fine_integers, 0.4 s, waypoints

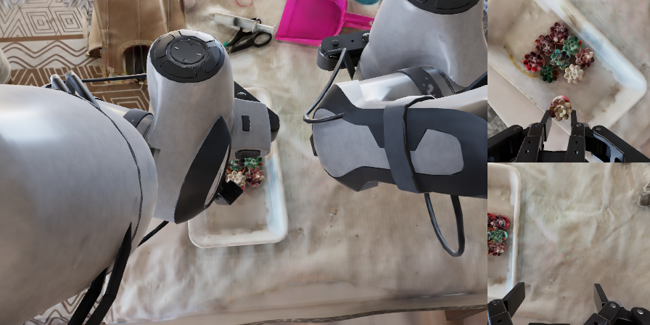R 338 -212 120, 0 0 -100, 13 -99 1, 88. L 321 14 70, 1 0 -100, -73 -69 -1, 29. Camera 17 -6 849, 40 -5 -92, -8 -100 2
33766,-21226,12046,31299,2016,54,8840,32082,1418,6955,-28806,12436,-120,2874

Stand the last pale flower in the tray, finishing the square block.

33740,-21199,12020,31297,2249,29,8838,32350,1296,6772,-28786,12579,35,1775
